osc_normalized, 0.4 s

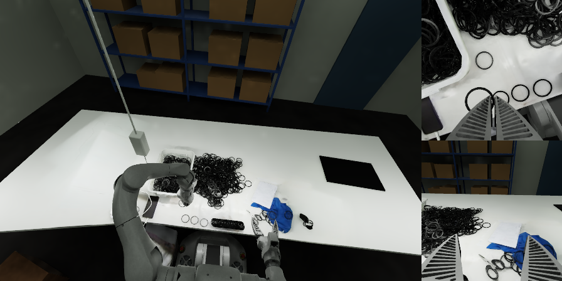R 355 -262 228, 93 -1 -37, -1 -100 1, 119. L 442 211 124, 1 7 -100, -38 -92 -7, 5. Camera -51 35 1280, 68 5 -73, 10 -99 3

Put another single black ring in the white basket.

[0.000, 0.000, 0.000, 0.000, 0.000, 0.000, -0.98, 0.259, 0.289, 0.147, 0.130, -0.009, -0.246, 1.00]
